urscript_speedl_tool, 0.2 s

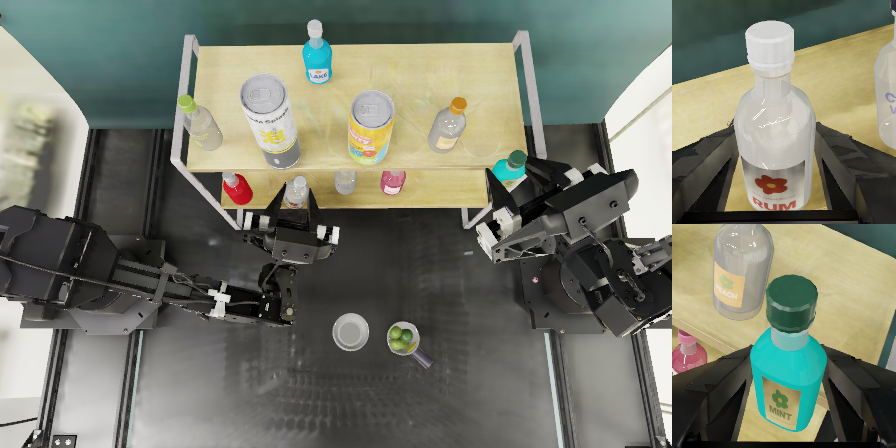R 208 496 211, -36 33 88, 88 -20 43, 32. L -78 668 246, 9 11 99, 97 22 -11, 36. Camera 894, -2 96 27, 100 2 0

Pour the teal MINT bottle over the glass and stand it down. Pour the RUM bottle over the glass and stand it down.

speedl(in_tool([-0.057, -0.128, -0.045, 0.08, 0.16, -0.70]), a=5) # right
rq_move(255) # right
speedl(in_tool([-0.002, 0.028, -0.086, -0.22, 0.15, 0.70]), a=5) # left
rq_move(253) # left
